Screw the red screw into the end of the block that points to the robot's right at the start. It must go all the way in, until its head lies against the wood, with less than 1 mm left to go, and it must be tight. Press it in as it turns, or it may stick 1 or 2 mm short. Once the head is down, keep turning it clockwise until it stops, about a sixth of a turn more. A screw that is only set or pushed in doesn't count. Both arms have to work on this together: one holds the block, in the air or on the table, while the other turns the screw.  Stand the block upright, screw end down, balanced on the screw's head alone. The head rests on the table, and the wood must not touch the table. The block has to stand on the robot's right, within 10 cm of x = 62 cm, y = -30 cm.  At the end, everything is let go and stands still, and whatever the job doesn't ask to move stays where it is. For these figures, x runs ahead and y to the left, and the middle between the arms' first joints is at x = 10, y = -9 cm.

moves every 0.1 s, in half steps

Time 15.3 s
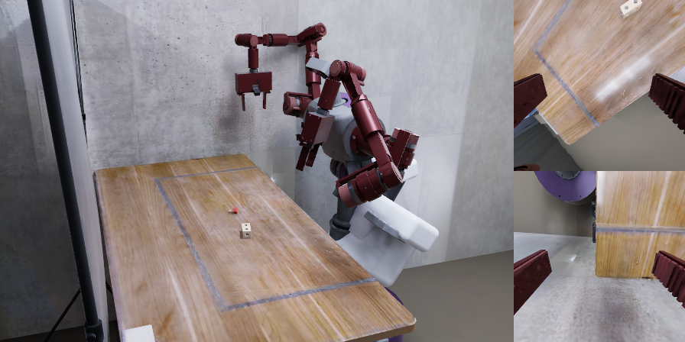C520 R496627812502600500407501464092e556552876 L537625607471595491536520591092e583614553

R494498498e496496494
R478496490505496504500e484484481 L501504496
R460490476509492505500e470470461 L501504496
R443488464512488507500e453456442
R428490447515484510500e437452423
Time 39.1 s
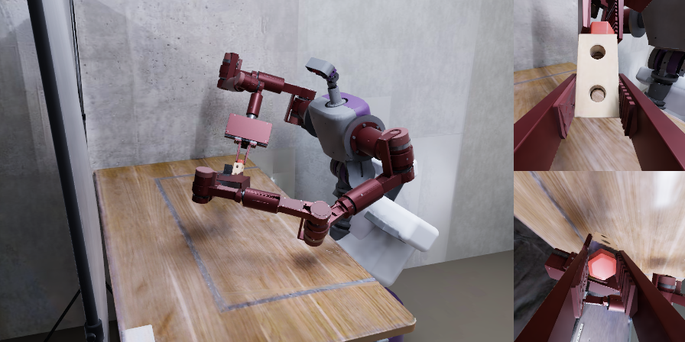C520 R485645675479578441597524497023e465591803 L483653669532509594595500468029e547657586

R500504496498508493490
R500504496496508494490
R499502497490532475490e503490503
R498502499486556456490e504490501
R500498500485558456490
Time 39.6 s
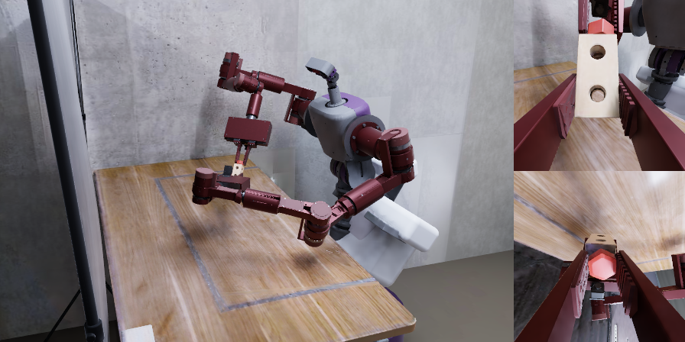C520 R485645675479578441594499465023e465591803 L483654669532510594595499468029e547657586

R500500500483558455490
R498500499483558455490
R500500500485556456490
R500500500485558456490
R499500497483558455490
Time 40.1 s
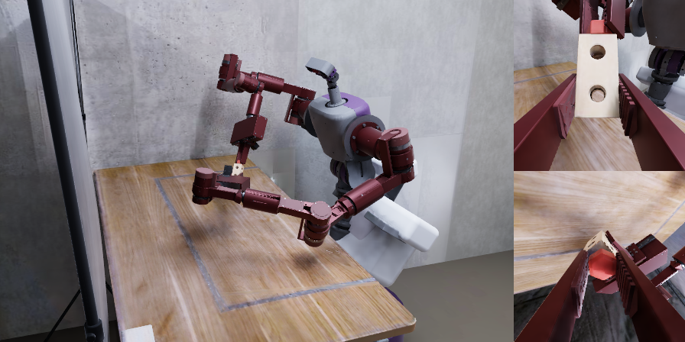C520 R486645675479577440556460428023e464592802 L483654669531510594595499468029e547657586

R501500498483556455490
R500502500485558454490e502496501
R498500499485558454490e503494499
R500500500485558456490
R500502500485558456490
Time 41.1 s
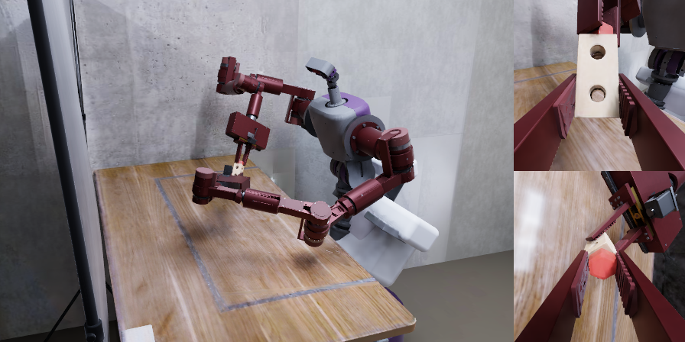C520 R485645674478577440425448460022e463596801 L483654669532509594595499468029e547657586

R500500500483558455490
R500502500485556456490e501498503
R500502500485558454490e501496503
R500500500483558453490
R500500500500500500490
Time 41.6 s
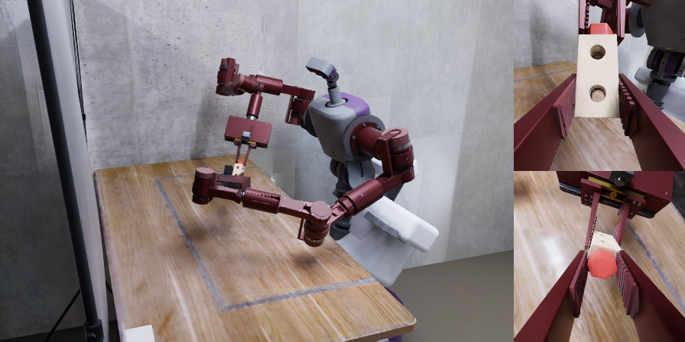C520 R486645674479577440402484514024e463597801 L484654669532510594595498468029e547657586

R500500500500500500477
R500500500495518485477
R500500500498506495477
hold
hold
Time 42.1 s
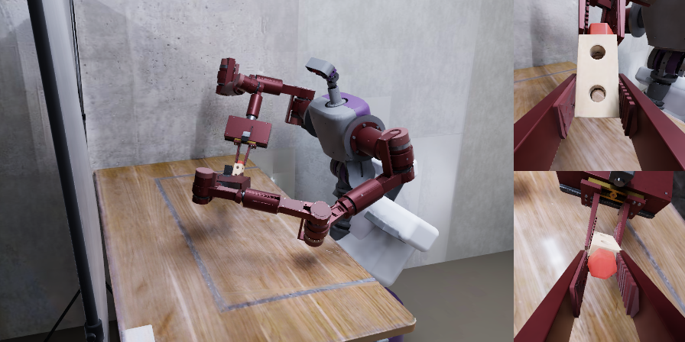C520 R486645674479577440402484514024e463597801 L483654669532509594595498468029e547657586

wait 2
R502500501501502498523
R501498503501502498523
R503488510500500500512
R506480517
R496460528506498496500
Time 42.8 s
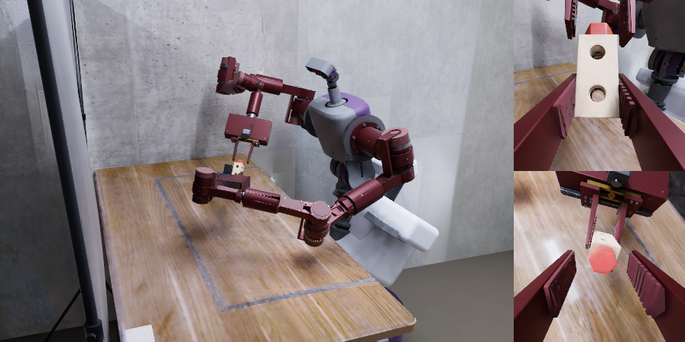C520 R486642677480578441402487515046e463595803 L483653670532509594595499468029e547657586

R485446539512498492500
R482436549517498489500
R480428552519496490500
R480426554517496489500
R480428554518496487500
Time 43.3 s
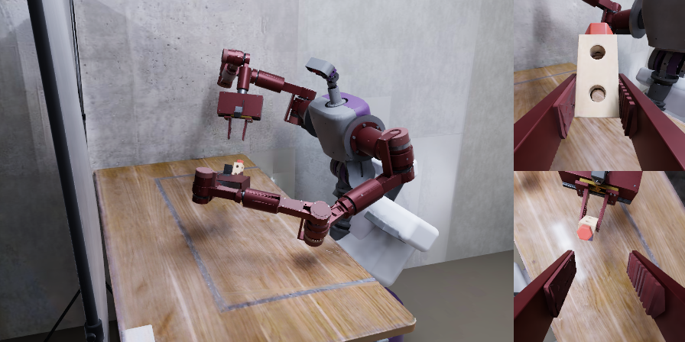C520 R481626689488587452401493511046e465589807 L483653670532509594595499468029e547657586

R480426554518496487500
R480426554519498490500
R484436548516496491500
R486444537512496492500
R491460529509498493500e518470498
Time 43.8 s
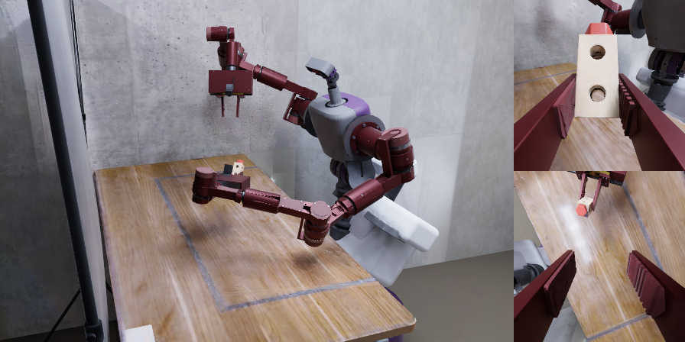C520 R476608703499594466400502508046e469581807 L483653670532509594595499468029e547657586

R492470521507500494500e515474499
R496484511
R501496503
hold
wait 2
L500502500494498476490
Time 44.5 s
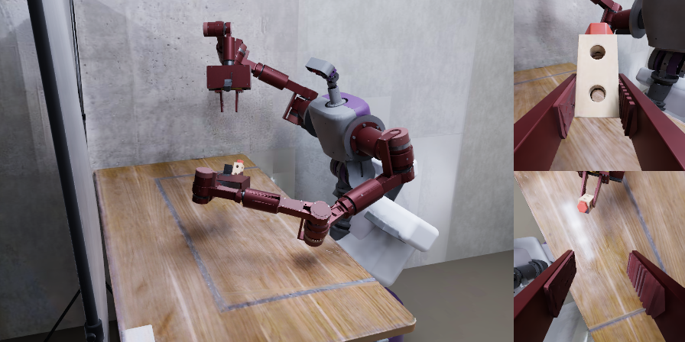C520 R475605705501595468400504508045e471578807 L483653670532508594595495468029e547657586

L501502498485496454490
L500502500475492429490
L500500500467490406490
L501500498466492402490e500500500
L500500500466492404490e498506506
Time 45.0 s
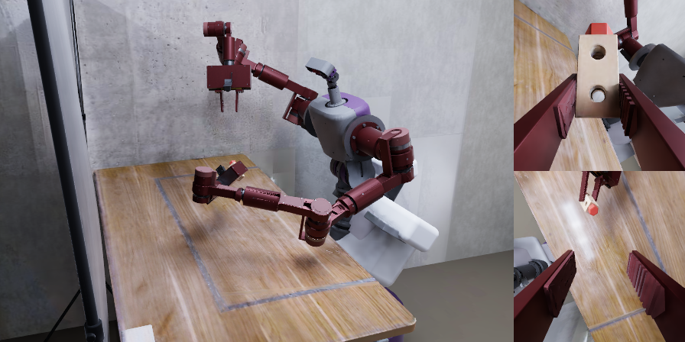C520 R475605705501595468400504508045e471578807 L483653670532509594562423486029e548654584

L499500502466492404490
L500498500466490402490
L500500500466490404490
L499500497466490402490e502504501
L499500497466490402490e500512504
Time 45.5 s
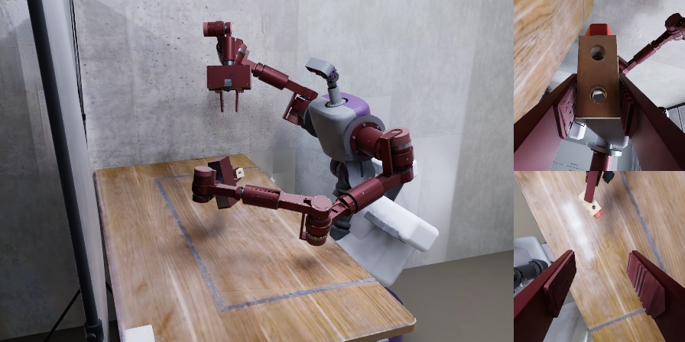C520 R475605705501595468400504508045e471578807 L483653670531509595470406519029e548652583

L500498500468490403490
L500500500466490402490
L499500497466492402490
L500500500466492402490e499502504
L499500502466492404490e501510503
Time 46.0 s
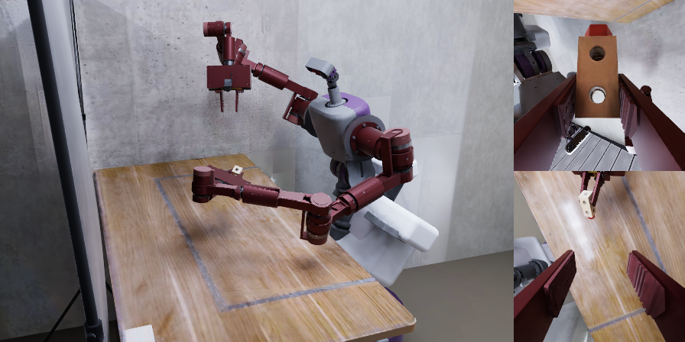C520 R475605705501595468400504508045e471578807 L483653670532509594407481533029e547649582

L500498500474492426490
L500502500482494446490
L500500500491498473490
Le500512504
Le500514504
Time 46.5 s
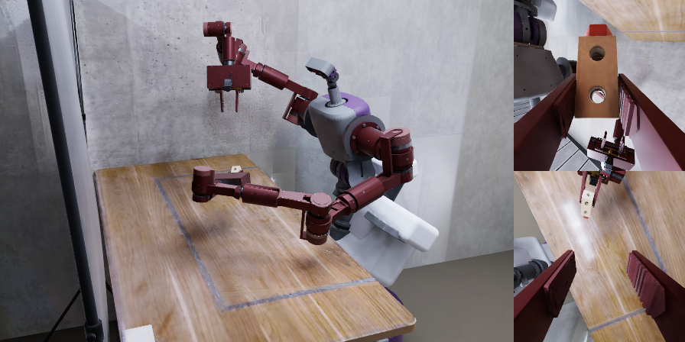C520 R475605705501595468400504508045e471578807 L483653670532509594406516530029e547649582

hold
hold
hold
hold
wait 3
L495508509496498499490e499500504
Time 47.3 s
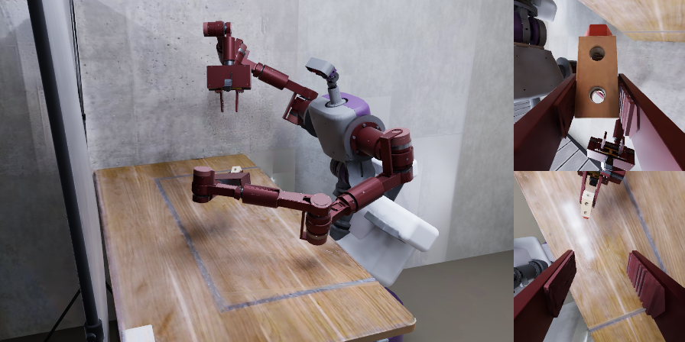C520 R475605705501595468400504508045e471578807 L483653670532509594406516530029e547650583

L478528537486494497490e489500513
L456554571475488497490e476498529
L440574597468484501490e469496542
L431584611463480503490e463496552
L421584618462476509490e461494558
